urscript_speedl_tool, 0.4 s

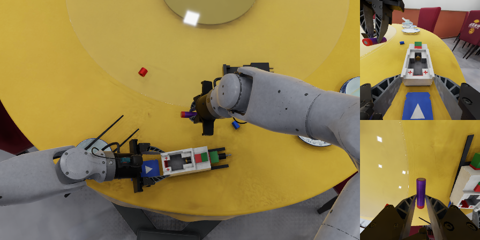R 33 861 302, -42 90 11, 1 12 -99, 17. L -45 909 168, 86 49 13, 16 0 -99, 62. Camera 940, 0 95 31, 100 0 0

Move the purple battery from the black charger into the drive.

speedl(in_tool([-0.130, 0.239, -0.004, -0.34, 0.06, -0.17]), a=5) # right
rq_move(247) # right
speedl(in_tool([0.000, 0.000, 0.000, 0.00, 0.00, 0.00]), a=5) # left
rq_move(102) # left
